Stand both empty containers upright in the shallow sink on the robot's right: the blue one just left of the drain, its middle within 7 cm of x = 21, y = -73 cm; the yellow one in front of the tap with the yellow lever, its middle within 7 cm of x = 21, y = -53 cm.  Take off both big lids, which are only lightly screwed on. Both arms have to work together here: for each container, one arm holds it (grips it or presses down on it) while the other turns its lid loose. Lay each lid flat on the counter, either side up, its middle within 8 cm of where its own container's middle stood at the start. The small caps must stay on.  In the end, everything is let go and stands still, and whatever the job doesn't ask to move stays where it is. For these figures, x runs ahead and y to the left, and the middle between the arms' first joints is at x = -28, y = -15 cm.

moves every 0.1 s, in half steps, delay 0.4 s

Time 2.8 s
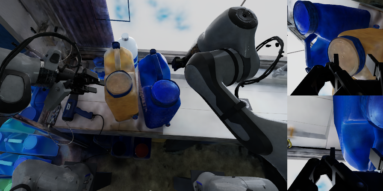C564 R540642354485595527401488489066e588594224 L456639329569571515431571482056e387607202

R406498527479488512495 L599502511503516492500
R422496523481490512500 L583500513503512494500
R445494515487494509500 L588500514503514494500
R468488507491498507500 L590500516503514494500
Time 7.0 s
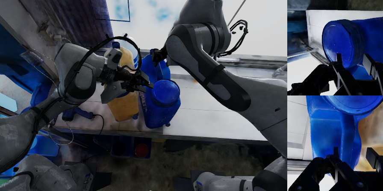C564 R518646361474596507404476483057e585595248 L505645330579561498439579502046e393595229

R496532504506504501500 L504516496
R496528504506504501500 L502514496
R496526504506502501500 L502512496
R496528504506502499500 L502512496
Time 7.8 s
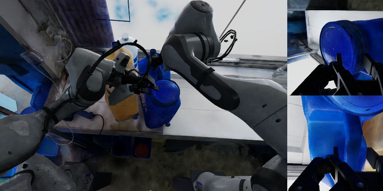C564 R517656363474596507404476484057e585596249 L511650330579561498439579502046e396594232

R505510506508502499500 L499512494
R505508506508502499500 L499512494
R504508504506502499500 L497512494
R504508504506500499500 L497512494
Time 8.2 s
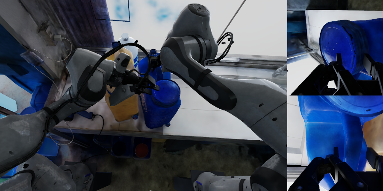C564 R516658363474596506404475485057e585596250 L511650330579561498439579502046e396594232

R504508504506500499500 L498506496
R504508504506500499500 L496500498
R504508504506500499500 L494498501
R504508504506500499500 L494498501
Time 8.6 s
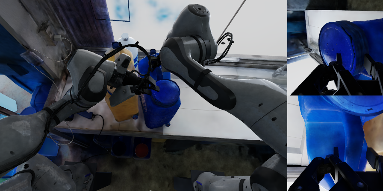C564 R515658363474596507404475485057e585596250 L512651330579561498439579502046e396594232

R504508502506500499500 L494498501
R506506499 L494498501
R506502497 L494498501
R508498495 L494498499
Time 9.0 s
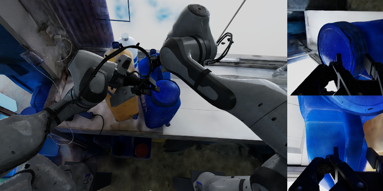C564 R515658363474596507404475485057e585596250 L512652329579561497439579502046e396594233

R508496495 L494498499
R508496495 L496498498
R508496495504500498460 L496498498500500500460
R508496495504500498460 L496498498500500500460
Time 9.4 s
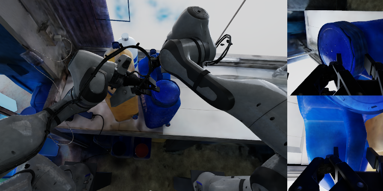C564 R515660364474596508404475485057e585596250 L512652329579561498439579502046e396594233

R506498495504500498460 L496498498500500500460
R506498497502500498460 L496496498500500500463
R506500497502498498464 L496496498500500500463
R506500497502498500468 L496498498500500500463
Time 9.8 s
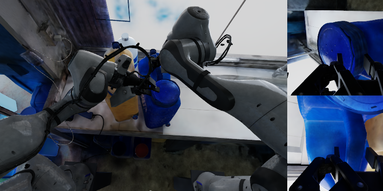C564 R515660364474596509404475485050e585596250 L512652329579561498439579502040e396594233

R506500497502498500468 L496498498
R506500497502498500468 L496498498
R506500497 L496496498
R506500497 L496496498
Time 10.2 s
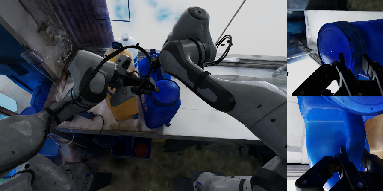C564 R515659363474596509404475485032e585596249 L512652329579561498439579502037e396594233

R506500497 L496496498
R504500498 L496496498
R504500498 L494498499
R504500498 L494498501
R504500498 L494498501
R504500498 L494498501
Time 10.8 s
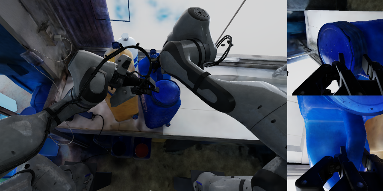C564 R516659363474596510404475485032e585596249 L512652329579561498439579502037e396594233

R504500498 L494498501
R504500498 L494498501
R504500498 L494498501
R504500498 L494498501
R504500498 L494498501
R504500498 L494498501
R504500498 L494498501
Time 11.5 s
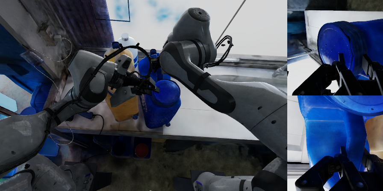C564 R516659363474596510404476484032e585595248 L512652329579561498439579502037e396594232

R504500500 L496498500
L496498500
R504500500 L496498500
R504510500 L497498488500488496490
R504520500 L496498476499476492490
R504520500 L499498470501462488490
R504520500 L499498466501452486490
R504520502 L503498464501446486490
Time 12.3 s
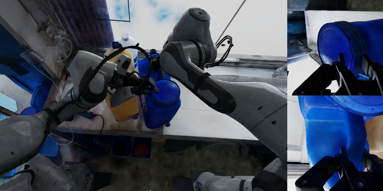C564 R516659363474596510404475484032e585595248 L512652329579561498439579502037e396595232

R502520502 L503498464501446488490
R502520502 L507498465499446492490
R502520504 L511498465499446494490
R502520504 L513498469498446496490
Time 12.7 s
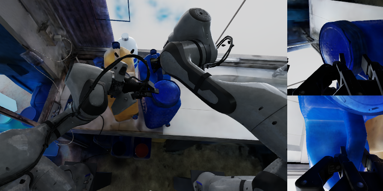C564 R516659363473596510405475483032e585595248 L512652327582557511444582493035e393596225

R503520506 L517498468498444496490
R503520506 L520500472498444498490
R503520508 L522500474500446498490
R501520508 L524500476500446498490
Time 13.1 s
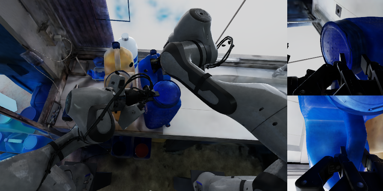C564 R516659362473596510405475483032e585595247 L512652324577553534450584480034e392599216

R501520508498506498490 L524500474500446498490
R499520508498506498490 L526500474500444498490
R497520508498508498490 L528500471498444498490
R495520510498508498490 L532498471502446496490
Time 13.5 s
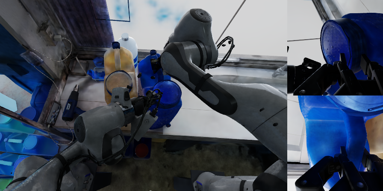C564 R516659362473596510405475481032e585595247 L514652321564553555459584466032e401606203

R495520510496508498490 L532500473504446496490
R493520511496508498490 L530496477511448493490
R493520511498508498490 L530494479515448493490
R493520511498508498490 L531490483521448492490
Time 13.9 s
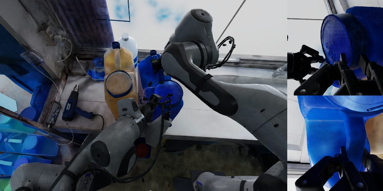C564 R517659362473596510405476481032e585595246 L515651320549553569469585458031e414619187

R493520511498508498490 L531488485523448492490
R493520511498508498490 L531484489526448494490
R493520511498508498490 L532480493528448496490e579624509
R493520509498506498490 L536474497524448498490e579582527
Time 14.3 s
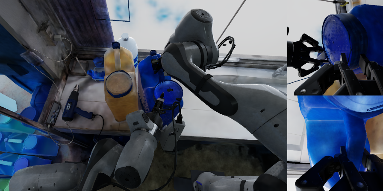C564 R517659362473596510405476481032e585595246 L518651318531549581482587455030e428641175

R493520509496506498490 L542470500518448496490
R493520507 L546456502510454495490
R493520507 L545444506508460495490e573472554
R492520505 L541448508504472496490e554452545
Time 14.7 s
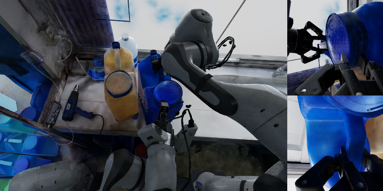C564 R517659362473596510405475482032e585595246 L519651316509540591494592461028e439662173

R492506503 L535442509500484496490
R490492501 L529436509495494494490
R490492501 L526452504491500493490
R490492501 L528470496489502493490e499432512
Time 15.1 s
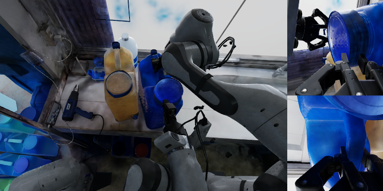C564 R517659363473596511405475483032e585595246 L521647315487533594502594467027e448668177

R490492501 L529490489490504495490
R490492501 L531500485490506497490
R490492503 L531502485490506497490
R490492503 L529504485492506497490
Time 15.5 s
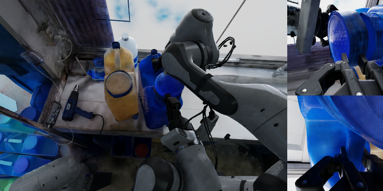C564 R517659363473596511405475484032e585595247 L522638318481529594505596471027e453666181

R492490503 L529504485492506497490
R496490502 L529504485491506495490
R498490502 L529504485491506495490
R498490502 L529504485491506495490
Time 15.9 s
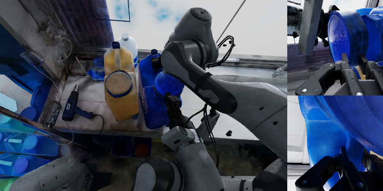C564 R517659363474596509404476485032e585595248 L522637318480530593505595470027e453664182

R498490502 L529504485492506497490
R498490502 L529504485492506497490
R498490502 L527506486492504497490
R498490502 L523508488492504497490
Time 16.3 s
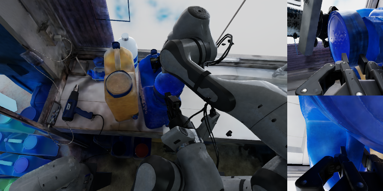C564 R516659363475596508404476485032e585596249 L522637318480530593505595470027e453663182

R498490502 L519508490492504497490
R498490502 L519510492492504497490
R498490502 L519510492492504497490
R498490502 L519510492492504497490
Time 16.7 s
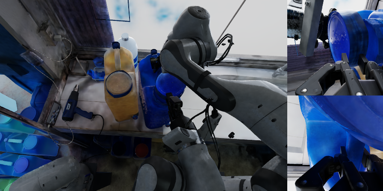C564 R516659363475596508404476485032e585596249 L523637317481530594505595470027e453663182

R498490502 L519510490492504497490
R498490502 L519508490492504497490
R500492502 L517508492492502497490
R500492502 L513508493492502497490
R502496500 L512508495494502499490
L512508495494502499490
L512508495494502499490
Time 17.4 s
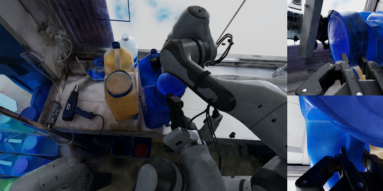C564 R516659363475596508404476485032e585596249 L524637317482531593505595470027e452662182

L512508495494502499490
L512508495494502499490
L512508495
L512508495
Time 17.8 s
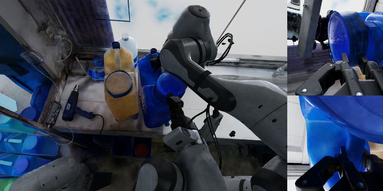C564 R516658363474596509404476485032e585596249 L524637317482532593506595469027e452661182

L512508495
L508506495
L506504497
hold
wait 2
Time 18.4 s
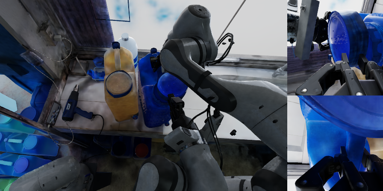C564 R516658363474596509404476485032e585596249 L525637316483534593506594467027e452660182

hold
hold
hold
hold
